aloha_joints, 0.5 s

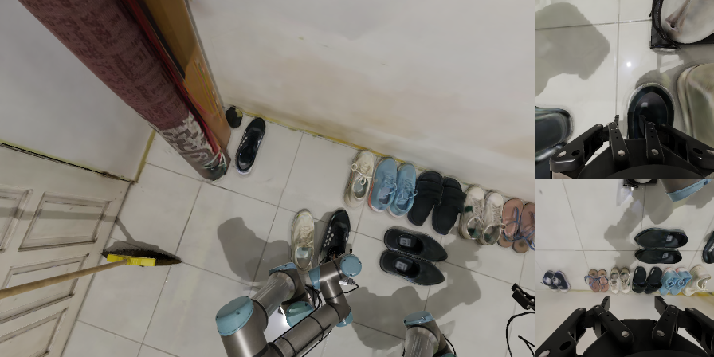R joints 45 -127 111 -96 -70 -42, 373 -360 423, 49 -1 -87, -1 100 -2, 88. L joints 40 -114 151 -134 -95 -52, 259 164 72, 1 -15 -99, -3 99 -15, 44. Camera 303 536 1481, 14 5 -99, 32 -95 0
[0.701, -1.982, 2.628, -2.333, -1.660, -0.899, 0.50, 0.779, -2.224, 1.939, -1.669, -1.226, -0.734, 1.00]

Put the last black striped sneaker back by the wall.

[0.700, -1.950, 2.646, -2.381, -1.661, -0.893, 0.04, 0.779, -2.224, 1.939, -1.669, -1.226, -0.734, 1.00]
